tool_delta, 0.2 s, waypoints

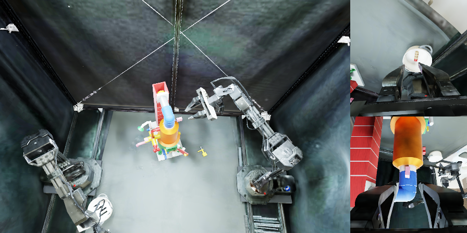R 96 858 438, -74 64 -22, 29 0 -96, 32. L -293 1105 41, 7 99 8, -83 11 -55, 37. Camera 1226, 4 90 44, 100 -4 0

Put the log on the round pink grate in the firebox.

R500500500500500500501 L482512529495487507499
